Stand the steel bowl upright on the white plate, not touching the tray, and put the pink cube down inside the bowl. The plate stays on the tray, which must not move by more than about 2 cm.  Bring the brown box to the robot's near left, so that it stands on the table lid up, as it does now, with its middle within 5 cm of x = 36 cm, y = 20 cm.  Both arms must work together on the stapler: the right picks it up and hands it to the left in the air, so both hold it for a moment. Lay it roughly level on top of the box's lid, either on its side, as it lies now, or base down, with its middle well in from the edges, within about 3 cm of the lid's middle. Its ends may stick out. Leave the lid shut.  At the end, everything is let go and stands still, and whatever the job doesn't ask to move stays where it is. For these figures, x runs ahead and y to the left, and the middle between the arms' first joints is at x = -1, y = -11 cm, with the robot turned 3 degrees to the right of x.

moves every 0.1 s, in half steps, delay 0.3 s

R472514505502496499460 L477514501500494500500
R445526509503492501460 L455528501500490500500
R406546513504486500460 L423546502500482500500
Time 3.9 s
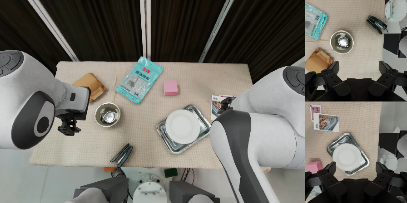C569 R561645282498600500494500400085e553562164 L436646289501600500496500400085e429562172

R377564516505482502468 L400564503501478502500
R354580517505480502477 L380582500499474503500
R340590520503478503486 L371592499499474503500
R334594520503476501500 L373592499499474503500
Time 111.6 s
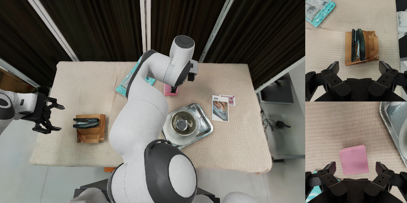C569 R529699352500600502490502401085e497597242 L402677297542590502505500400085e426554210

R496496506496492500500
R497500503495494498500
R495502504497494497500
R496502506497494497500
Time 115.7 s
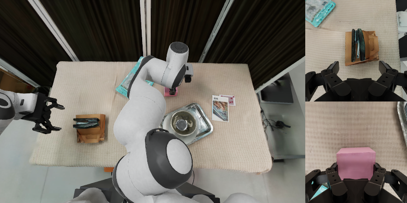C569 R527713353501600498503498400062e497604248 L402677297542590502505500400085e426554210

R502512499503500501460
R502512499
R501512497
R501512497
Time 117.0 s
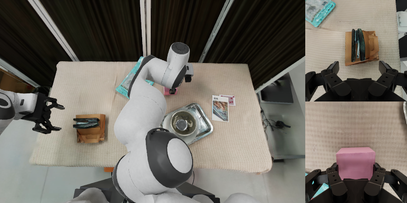C569 R527713355500600500504500400062e498604248 L402677297542590502505500400085e426554210

R502490495
R502468493
R503436492
R502406488
R501384470
R501374448
R506392418494500502490
R514414393493502503490
R513442392491502504490
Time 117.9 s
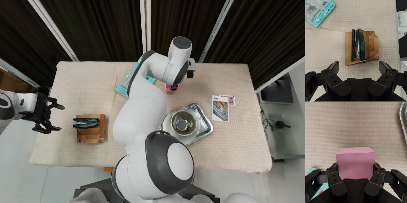C569 R528703357501600503504503400062e497601246 L402677297542590502505500400085e426554210

R518464381490500502490
R520476376492500501490
R525480372492500501490
R526484369
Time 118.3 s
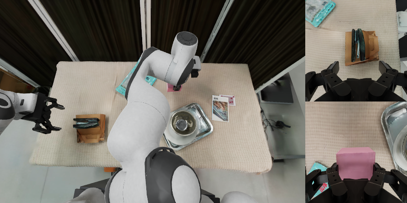C569 R530691349501600503504503400062e497592237 L402677297542590502505500400085e426554210

R527488371
R527492371
R527496371
R527500373
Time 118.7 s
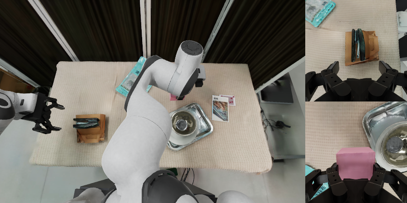C569 R533689335501600501503501400062e495587227 L402677297542590502505500400085e426554210

R525502383
R521506395
R516508410
R511508425
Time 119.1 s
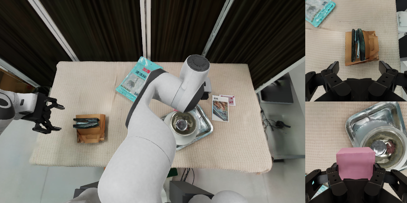C569 R537689318502600501503501400062e495583215 L402677297542590502505500400085e426554210

R509508436498498505490
R505506448498498505490
R504506455498498507490
R501506459498500507490
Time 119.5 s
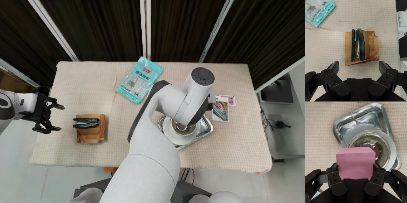C569 R540690310503600500504500400062e496580208 L402677297542590502505500400085e426554210

R500506461498500507490
R498506462498500507490
R498506462500500506490
R498506467500500506490
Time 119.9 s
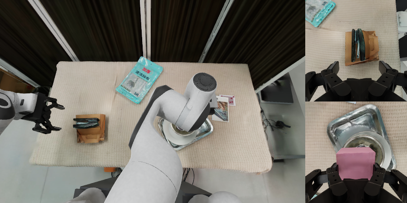C569 R541691306503600500504500400062e496580205 L402677297542590502505500400085e426554210

R497504471500500506490
R497504475498500507490
R496502480498500507490
R495502483498500507490
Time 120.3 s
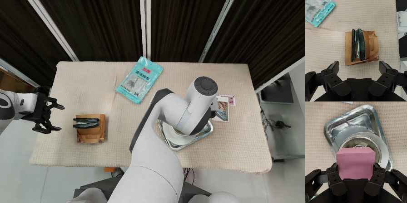C569 R542691303503600500504500400062e497579203 L402677297542590502505500400085e426554210

R495502483498500507490
R493502483498500507490
R493502488
R495500493
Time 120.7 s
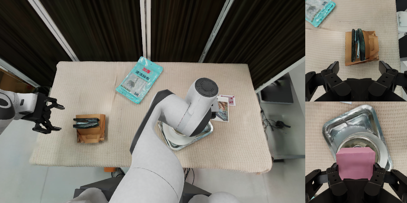C569 R542691302502600500504500400062e497578203 L402677297542590502505500400085e426554210

hold
hold
hold
R503500503
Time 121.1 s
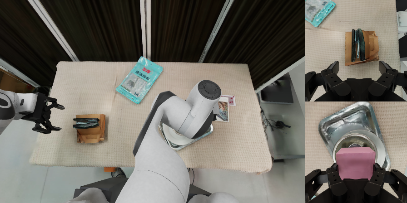C569 R541692300499600500504500400062e499577202 L402677297542590502505500400085e426554210

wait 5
R503512503
R503526503
R503542503
R503550503
R502544506
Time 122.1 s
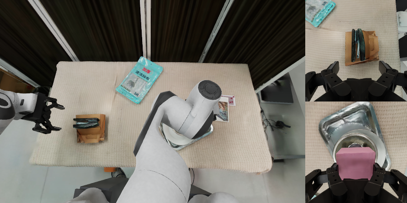C569 R541692300499600500504500400062e500576202 L402677297542590502505500400085e426554210

R498538507
R497532508
R492530507502502506490
R490526508502502506490
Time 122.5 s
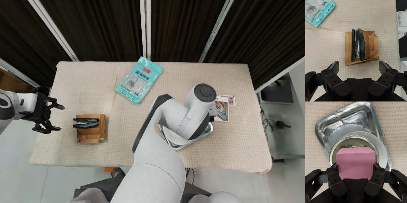C569 R542698300502600499505499400062e498578206 L402677297542590502505500400085e426554210

R488520509500502506490
R490518508500502506490
R491520510500502506490
R491522510503502507490
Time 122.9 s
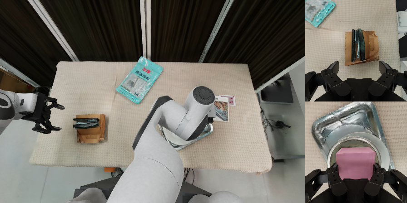C569 R543702300503600499505499400062e498578208 L402677297542590502505500400085e426554210

R489518511501502508490
R488512509500502506490
R488506509500502506490
R488504509502502506490
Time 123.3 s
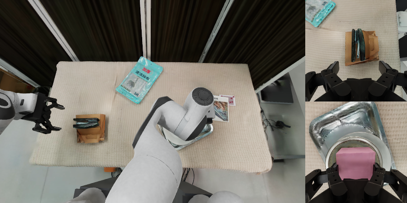C569 R543704300503600499505499400062e497579210 L402677297542590502505500400085e426554210

R490504508500502506490
R490506506500502506490
R491504506500502506490
R493502505
R497500503
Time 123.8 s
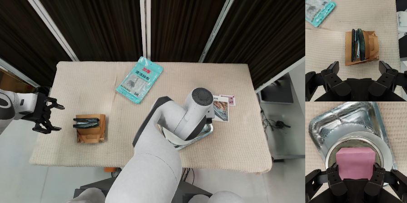C569 R542705300502600499505499400062e498579211 L402677297542590502505500400085e426554210

hold
hold
hold
hold
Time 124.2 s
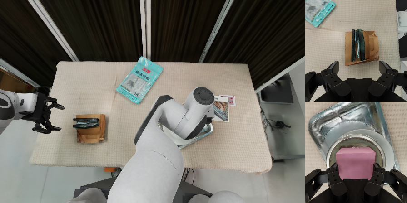C569 R541705301500600499504499400062e499578212 L402677297542590502505500400085e426554210

hold
R502500499501500497524
R502500499501500497524
R502500499499500498524
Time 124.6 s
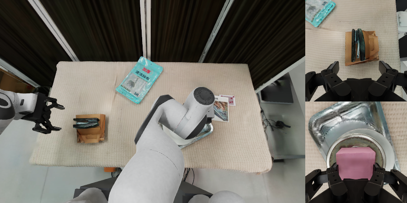C569 R541705301499600499504500400062e499578212 L402677297542590502505500400085e426554210

R501500497499500498517
R501500497499500498508
hold
hold
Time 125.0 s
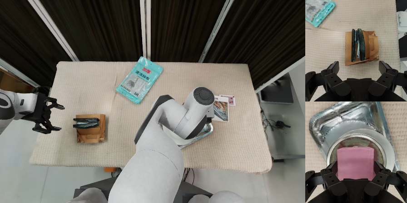C569 R541705301499600500504500400081e499578212 L402677297542590502505500400085e426554210

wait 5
R501486497
R501470497
R501438497
R502412495
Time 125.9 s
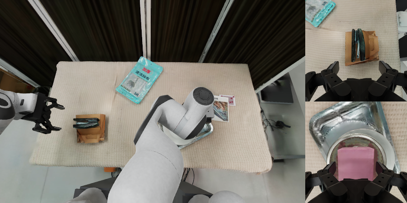C569 R541705301500600500504500400085e499578211 L402677297542590502505500400085e426554210

R503390492
R502380488
R503388486
R504400488
